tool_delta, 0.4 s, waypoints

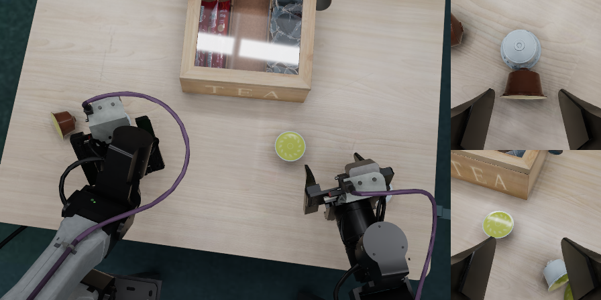R 177 849 147, -21 24 95, 97 -6 23, 80. L -182 917 189, -19 69 70, 96 0 26, 78. Camera 950, 0 98 20, 100 0 0

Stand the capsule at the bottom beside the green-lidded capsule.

R482526462531501479501 L497498502501499502444
